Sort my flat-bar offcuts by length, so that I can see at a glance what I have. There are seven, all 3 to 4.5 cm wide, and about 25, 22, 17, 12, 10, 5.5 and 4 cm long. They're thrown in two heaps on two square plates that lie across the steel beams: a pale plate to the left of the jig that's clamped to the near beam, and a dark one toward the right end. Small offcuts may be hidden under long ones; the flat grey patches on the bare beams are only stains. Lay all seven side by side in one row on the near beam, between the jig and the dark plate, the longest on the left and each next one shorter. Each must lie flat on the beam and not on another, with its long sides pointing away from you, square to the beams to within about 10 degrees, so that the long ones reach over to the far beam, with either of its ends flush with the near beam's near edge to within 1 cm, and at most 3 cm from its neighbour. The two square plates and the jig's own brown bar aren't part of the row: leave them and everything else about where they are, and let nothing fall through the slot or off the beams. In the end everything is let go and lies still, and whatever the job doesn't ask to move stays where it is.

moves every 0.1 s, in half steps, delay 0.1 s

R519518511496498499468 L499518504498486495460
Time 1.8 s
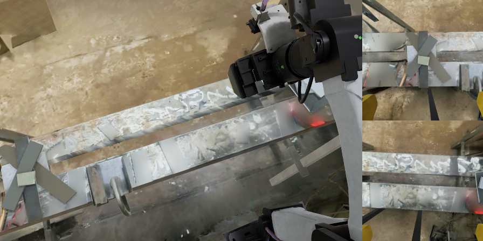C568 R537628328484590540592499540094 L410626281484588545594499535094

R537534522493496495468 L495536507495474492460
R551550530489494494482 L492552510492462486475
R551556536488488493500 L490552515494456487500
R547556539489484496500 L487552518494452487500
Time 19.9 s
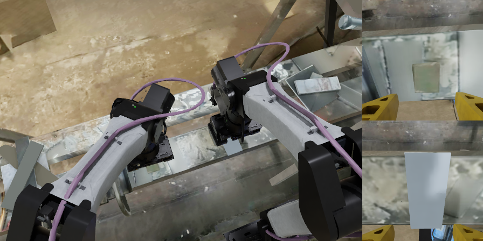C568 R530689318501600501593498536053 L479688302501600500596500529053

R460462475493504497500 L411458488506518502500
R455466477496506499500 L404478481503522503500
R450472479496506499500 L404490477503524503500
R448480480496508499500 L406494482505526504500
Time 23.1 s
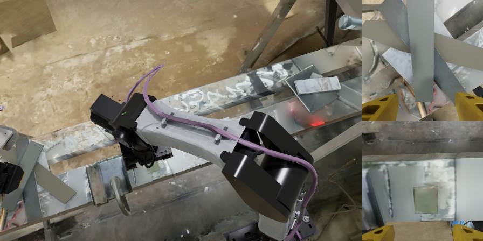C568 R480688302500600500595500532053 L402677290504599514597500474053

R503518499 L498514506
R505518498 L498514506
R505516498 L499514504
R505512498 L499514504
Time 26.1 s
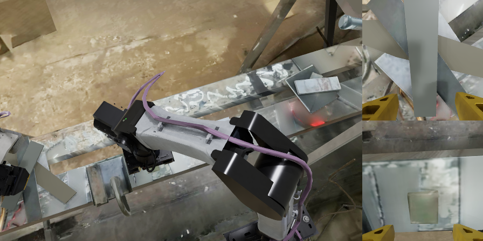C568 R481694301502600499595499531053 L401685291505599515597499474053

R500510500502502501500 L497518503
R500510500 L497518503
R500510500502504501500 L497516503
R500508500 L497518503
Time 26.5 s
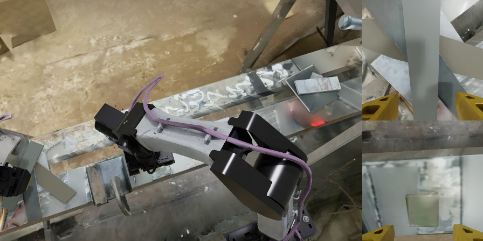C568 R482695300502600498595499530053 L401687291505599515597499474053

R500510500 L499518504
R499508502 L499518502
R499508502 L499518502
R499510502 L497518503
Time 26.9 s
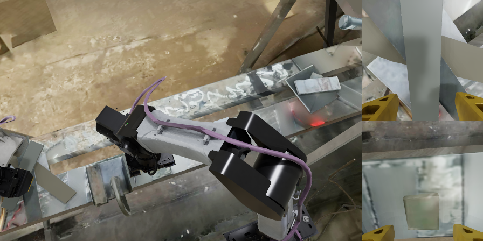C568 R482697300502600499596499529053 L401690291505599515597499474053

R500510500500502500500 L497518503
R499510502 L497518503
R499510502 L499518502
R499510502 L499516504
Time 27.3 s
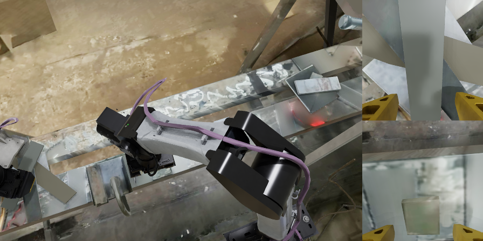C568 R482698300502600498596499529053 L401692291505599515597499474053

R499510502 L499518504
R499510502 L499520504
R497510503 L499518502
R499512502 L499518502
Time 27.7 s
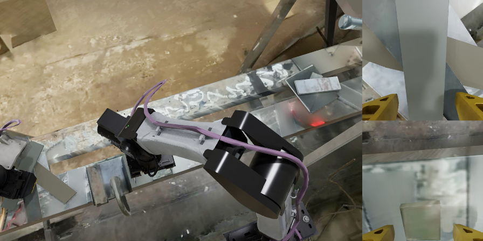C568 R482700300502600498596498529053 L401695291505599515597499474053

R499516502 L499518504
R499518502 L499518504
R500500500 L500500500
hold
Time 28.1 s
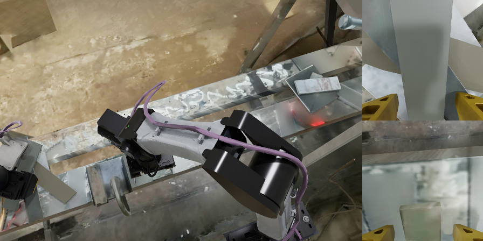C568 R482700300502600498596498529053 L401696291505599515597499474053

R500498500
R497496501
R497494501
R497492501
R499490502
R499490502
R499488502
R499488502
R497494503 L500500500500500500460
R496498505502500501500 L500500500500500500460
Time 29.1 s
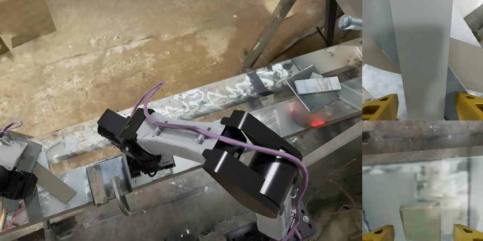C568 R482700300502600498596498529053 L401696291505599515597499474045

R494502504 L500500500500500500465
R496508505 L500500500500500500466
R494514504 L500500500500500500466
R496516505 L500500500500500500466
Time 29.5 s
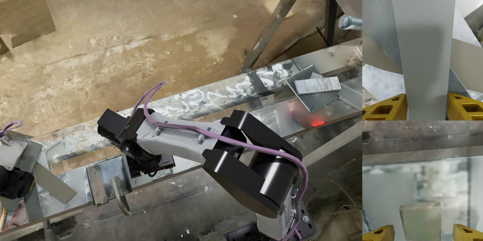C568 R482700300502600498596498528053 L401696291505599515597499474035

R499522504
R499528504
R499532504
R500500500
hold
R500500500
R499498502
R499496502
R497494501
R499492502
R499490502
R499488502
R499486502
R499484502
R499482502
R499482502
R499482502501500503460
R499482502501500503460
R499482502501500503466
R499482502501500503470
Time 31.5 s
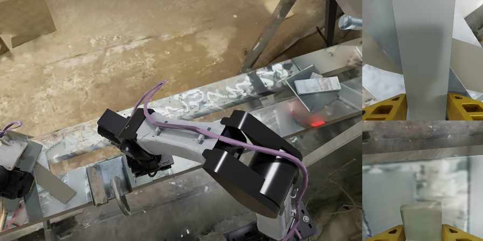C568 R482700300502600498596498528031 L401696291505599515597499474035

R499482502501500503470
R499482504501500503470
R499482504
R497482503
R497482503
R497482503
R497482503
R497482503
R496484505
R494484504
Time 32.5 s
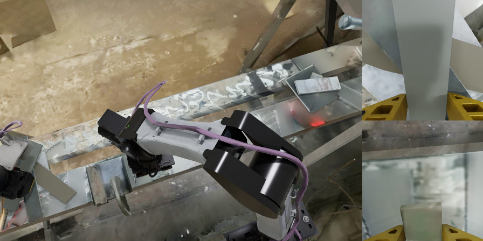C568 R483700299503600498596498528031 L401696291505599515597499474035

R493488506
R493492506
R493492506
R493492506
R492492505
R492492505
R492492505
R492492505
R492492505
R493494506
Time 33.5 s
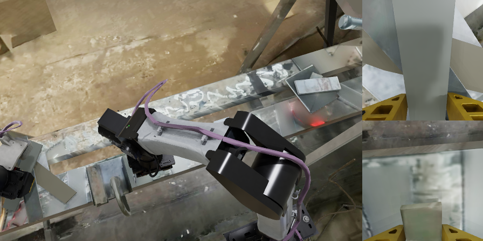C568 R483699299503600498596498528031 L401696291505599515597499474035

R494496504
R496498505
R497500503
R497500503
hold
R497500503
R497500503
R497470503 L500470500
R497442501 L500442500
